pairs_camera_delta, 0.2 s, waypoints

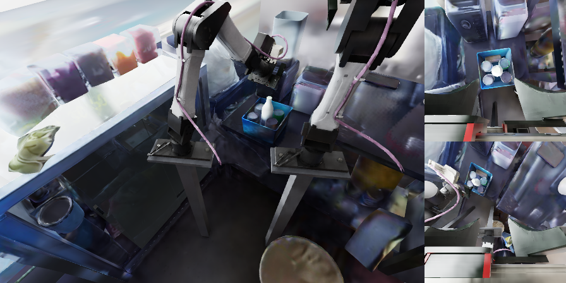R 379 -345 586, 16 22 96, 98 7 -18, 70. L 246 -258 892, 59 -2 81, 72 46 -51, 87. Camera 818, -7 -67 -74

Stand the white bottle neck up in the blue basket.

done
